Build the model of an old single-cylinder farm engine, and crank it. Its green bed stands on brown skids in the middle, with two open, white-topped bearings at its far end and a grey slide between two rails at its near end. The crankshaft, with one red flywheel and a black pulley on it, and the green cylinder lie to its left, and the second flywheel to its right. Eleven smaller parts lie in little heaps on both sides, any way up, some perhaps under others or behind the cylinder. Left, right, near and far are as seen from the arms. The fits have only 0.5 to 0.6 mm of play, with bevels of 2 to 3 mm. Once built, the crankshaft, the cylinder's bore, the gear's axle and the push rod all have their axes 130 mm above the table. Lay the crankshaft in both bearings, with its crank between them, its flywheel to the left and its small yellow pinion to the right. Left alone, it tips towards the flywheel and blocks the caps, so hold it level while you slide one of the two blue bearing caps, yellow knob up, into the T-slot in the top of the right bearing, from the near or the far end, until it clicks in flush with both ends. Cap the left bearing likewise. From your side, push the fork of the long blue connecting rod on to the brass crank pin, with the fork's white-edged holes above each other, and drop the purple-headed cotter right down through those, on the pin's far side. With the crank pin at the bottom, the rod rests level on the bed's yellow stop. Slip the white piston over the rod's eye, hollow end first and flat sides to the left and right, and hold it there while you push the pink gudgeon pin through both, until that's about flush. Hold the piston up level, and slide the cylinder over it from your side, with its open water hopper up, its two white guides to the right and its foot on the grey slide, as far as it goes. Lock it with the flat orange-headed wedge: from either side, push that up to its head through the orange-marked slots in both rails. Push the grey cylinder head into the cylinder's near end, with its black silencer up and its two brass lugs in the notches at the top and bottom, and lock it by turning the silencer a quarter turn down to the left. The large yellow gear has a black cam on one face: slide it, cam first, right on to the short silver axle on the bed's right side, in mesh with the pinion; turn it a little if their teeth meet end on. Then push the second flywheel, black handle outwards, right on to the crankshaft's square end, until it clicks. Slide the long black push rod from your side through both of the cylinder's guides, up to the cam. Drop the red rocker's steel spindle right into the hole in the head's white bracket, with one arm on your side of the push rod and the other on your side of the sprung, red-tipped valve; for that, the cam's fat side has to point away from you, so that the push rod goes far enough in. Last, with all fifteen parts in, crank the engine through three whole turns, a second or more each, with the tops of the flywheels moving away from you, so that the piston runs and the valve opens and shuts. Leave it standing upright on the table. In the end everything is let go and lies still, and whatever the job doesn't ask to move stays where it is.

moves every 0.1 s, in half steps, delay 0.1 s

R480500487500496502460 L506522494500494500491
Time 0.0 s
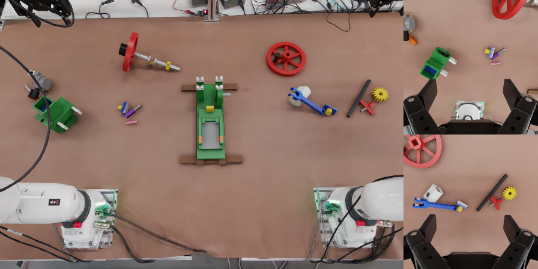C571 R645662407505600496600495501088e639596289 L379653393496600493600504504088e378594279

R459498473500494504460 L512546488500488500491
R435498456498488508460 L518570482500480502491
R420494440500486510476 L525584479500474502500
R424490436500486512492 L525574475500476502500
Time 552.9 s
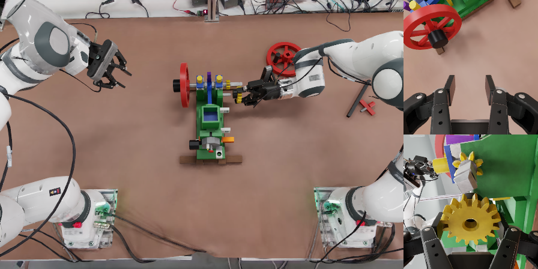C571 R527727370402495480498599486069e626628329 L427689366542591500454521414043e389593251

R498508510
R498508508
R498506506
R500502504
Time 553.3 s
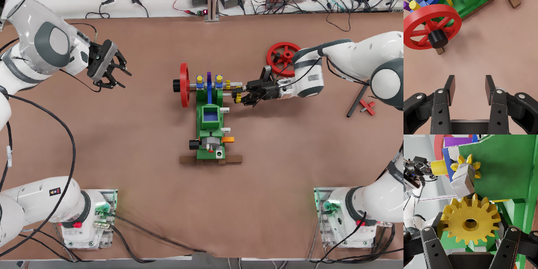C571 R527728370402495480498599486069e625629330 L427689366542591500454521414043e389593251

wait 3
R498498500
hold
R494498500
R492500500
R490500500
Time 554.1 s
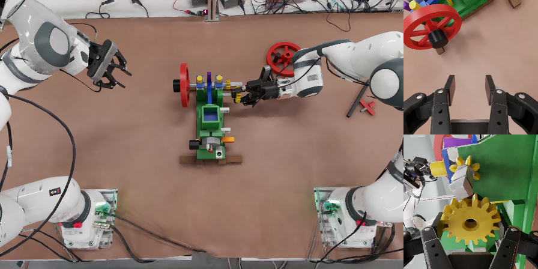C571 R526728370402495480497599486069e625629330 L427689366542591500454521414043e389593251

R490500502
R490502502
R490502502
R490502502
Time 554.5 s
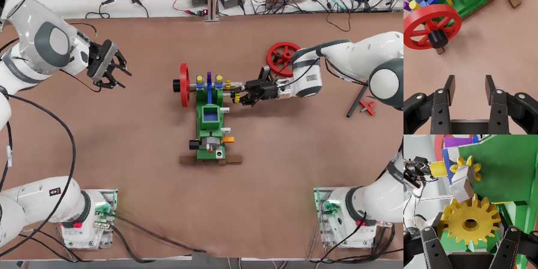C571 R525727370402494480497599486069e625629330 L427689366542591500454521414043e389593251

R488502502
R488502502
R488504502
R490502502
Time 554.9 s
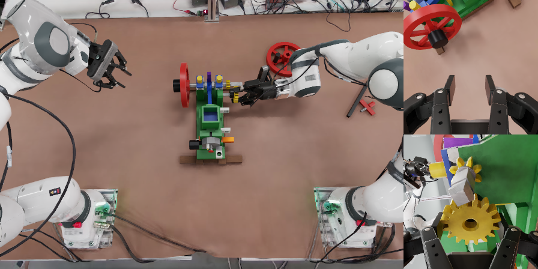C571 R524728370402494480497599486069e625630331 L427689366542591500454521414043e389593251

R494502502
R496502502
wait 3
R496500500
R494500500
R488500500
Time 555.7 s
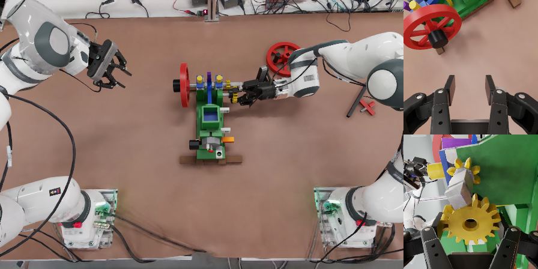C571 R523728371402494480497599485069e624630331 L427689366542591500454521414043e389593251

R484500500
R482500500
R482500500
R484500502
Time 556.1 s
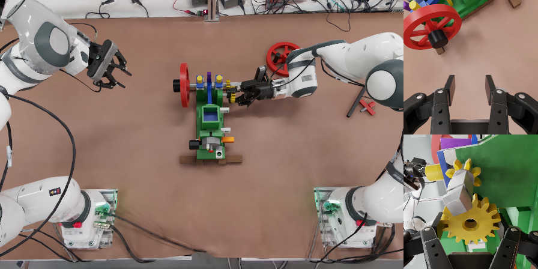C571 R520728370402494480497599485069e623630331 L427689366542591500454521414043e389593251

R486500502
R488500502
R488500500
R488500500
